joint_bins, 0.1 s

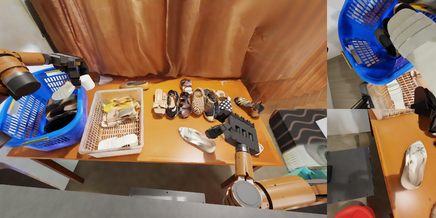R joints 111 -96 12 84 -64 -116 -63, 469 -206 205, 18 54 -83, -63 71 32, 101, tips -94 -62 158, -140 -168 150, -116 -188 147, -37 -90 42, -19 -109 34. L joints 58 50 -73 -105 -17 69 -37, 649 501 307, -40 -9 -91, 79 46 -40, 36, tips -90 59 160, -111 129 139, -80 139 138, -36 90 43, -18 109 35. Torso joints 609. Base. Head 4 50. Camera 95 3 797, 64 6 -77, 8 -100 -1

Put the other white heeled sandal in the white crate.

128 128 128 128 128 128 128 170 128 128 128 128 128 128 128 128 128 128 128 128 128 128 128 117 137 138 128 130 134 129 55 128 128 128 128 128 128 128 128 128 128 128 128 128 128 128 128 128 128 128 128 128
